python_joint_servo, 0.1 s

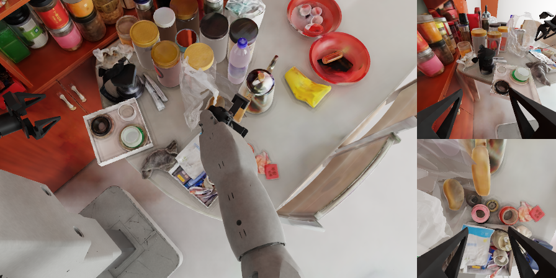R joints -68 -38 96 96 -128 -29 -59, 583 -82 116, 30 3 -95, 16 -99 2, 74. L joints -58 -4 25 -132 9 6 28, 247 332 153, 92 -12 -37, -13 -99 0, 89. Camera 319 -269 1040, 21 22 -95, 71 -70 0
right.servo_j([-1.182, -0.670, 1.679, 1.684, -2.229, -0.498, -1.038])
right.gripper.move(0.074)
left.servo_j([-1.020, -0.077, 0.428, -2.308, 0.149, 0.097, 0.481])
left.gripper.move(0.089)

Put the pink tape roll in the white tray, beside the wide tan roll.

right.servo_j([-1.162, -0.648, 1.667, 1.650, -2.221, -0.480, -1.037])
